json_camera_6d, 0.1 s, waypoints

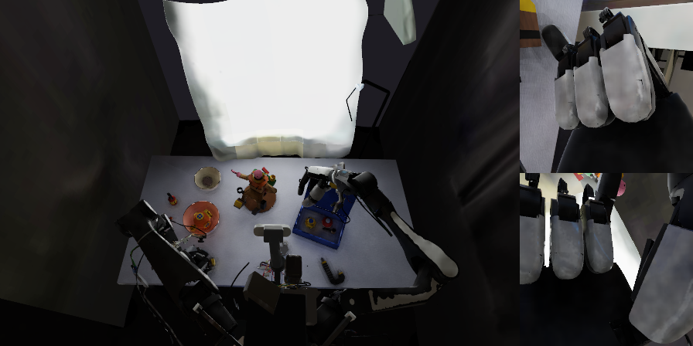R 154 87 1058, -82 53 20, 15 54 -83, 44, tips 32 109 76, 35 39 81, 22 77 10, 38 76 -3, 52 74 -17. L -205 350 1172, 34 40 85, 32 80 -51, 45, tips 32 -103 76, 33 -33 78, 21 -71 12, 36 -70 -1, 51 -70 -13. Camera 1200, -2 -53 -85
{"right": {"position": [0.154, 0.087, 1.058], "rotation": [0.545, 0.651, 0.528, 0.150, 0.544, -0.826], "gripper": 0.044, "thumb": [0.032, 0.109, 0.076], "index": [0.035, 0.039, 0.081], "middle": [0.022, 0.077, 0.010], "ring": [0.038, 0.076, -0.003], "little": [0.052, 0.074, -0.017]}, "left": {"position": [-0.205, 0.350, 1.172], "rotation": [0.884, -0.447, -0.138, 0.325, 0.798, -0.507], "gripper": 0.045, "thumb": [0.032, -0.103, 0.076], "index": [0.033, -0.033, 0.078], "middle": [0.021, -0.071, 0.012], "ring": [0.036, -0.070, -0.001], "little": [0.051, -0.070, -0.013]}}

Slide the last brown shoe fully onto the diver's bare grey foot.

{"right": {"position": [0.153, 0.087, 1.058], "rotation": [0.547, 0.650, 0.528, 0.148, 0.546, -0.825], "gripper": 0.050, "thumb": [0.033, 0.108, 0.076], "index": [0.035, 0.041, 0.081], "middle": [0.022, 0.077, 0.010], "ring": [0.038, 0.076, -0.003], "little": [0.052, 0.074, -0.017]}, "left": {"position": [-0.199, 0.354, 1.182], "rotation": [0.880, -0.455, -0.138, 0.333, 0.796, -0.506], "gripper": 0.043, "thumb": [0.032, -0.102, 0.075], "index": [0.033, -0.033, 0.078], "middle": [0.021, -0.071, 0.012], "ring": [0.036, -0.070, -0.001], "little": [0.051, -0.070, -0.013]}}
